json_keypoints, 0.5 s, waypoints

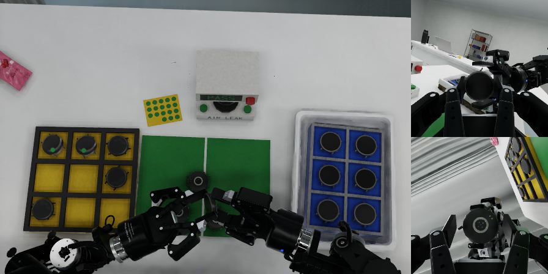R 302 -3 179, 31 95 -2, -39 10 -91, 64. L 297 8 184, 46 -87 17, -86 -39 33, 46. Camera 155 0 1101, 28 2 -96, 7 -100 0
{"right": {"points": [265.3, -117.6, 182.3, 318.8, -7.9, 217.6, 285.7, 0.9, 141.1]}, "left": {"points": [242.8, 112.8, 164.2, 268.8, -5.0, 195.2, 326.1, 20.7, 173.3]}}

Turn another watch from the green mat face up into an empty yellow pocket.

{"right": {"points": [266.8, -141.3, 183.2, 309.2, -24.5, 210.6, 282.9, -26.7, 130.4]}, "left": {"points": [229.8, 148.6, 169.0, 268.2, 32.8, 178.5, 308.2, 54.9, 162.4]}}
